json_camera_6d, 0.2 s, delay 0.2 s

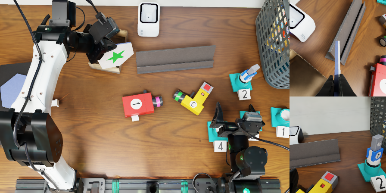R 277 34 754, 4 -91 40, 100 6 4, 98. L -104 -159 773, 66 -7 75, 45 83 -32, 7. Camera 900, 2 -33 -94
{"right": {"position": [0.277, 0.034, 0.754], "rotation": [0.065, -0.401, -0.914, 0.997, 0.061, 0.044], "gripper": 0.098}, "left": {"position": [-0.104, -0.159, 0.773], "rotation": [0.600, -0.552, -0.580, 0.453, 0.831, -0.322], "gripper": 0.007}}

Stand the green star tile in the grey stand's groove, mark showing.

{"right": {"position": [0.277, 0.034, 0.754], "rotation": [0.065, -0.401, -0.914, 0.997, 0.061, 0.044], "gripper": 0.098}, "left": {"position": [-0.070, -0.177, 0.777], "rotation": [0.441, -0.515, -0.735, 0.256, 0.857, -0.447], "gripper": 0.000}}
